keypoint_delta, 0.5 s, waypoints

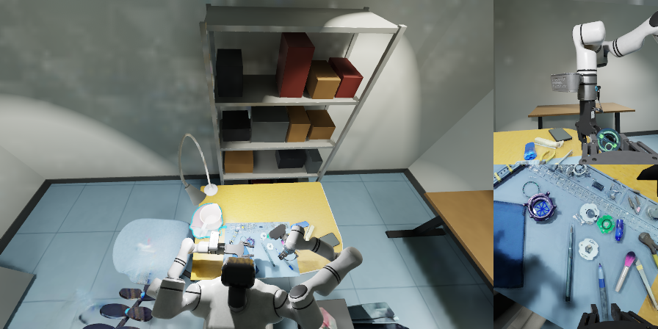R 235 1127 288, 1 100 1, 84 -1 55, 23. L 53 1030 288, 100 -1 -6, -6 1 -100, 36. Camera 1199, 2 77 64, 100 -3 0

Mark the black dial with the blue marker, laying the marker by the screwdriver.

R518528501497500492500501503 L500500500501500506500500493
